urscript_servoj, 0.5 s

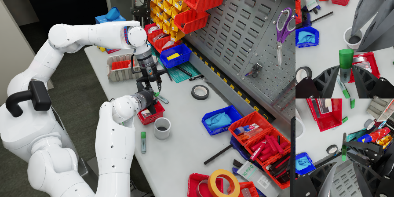R joints 45 -19 -21 -132 -15 -2 52, 475 -107 256, 78 34 -53, 3 82 57, 31. L joints -34 -78 27 -57 -59 14 -73, 516 -69 210, 10 -43 -90, -92 30 -25, 23. Camera 156 -545 902, 34 53 -78, 83 -56 -1
servoj([0.7826, -0.3315, -0.3592, -2.2989, -0.2702, -0.0373, 0.9113]) # right
rq_move(154) # right
servoj([-0.5907, -1.3682, 0.4732, -0.9957, -1.0309, 0.2373, -1.2667]) # left
rq_move(178) # left

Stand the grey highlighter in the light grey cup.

servoj([0.7420, -0.3246, -0.3229, -2.3051, -0.2978, -0.0597, 0.9111]) # right
rq_move(150) # right
servoj([-0.5821, -1.3664, 0.4689, -0.9823, -1.0390, 0.2461, -1.2716]) # left
rq_move(255) # left
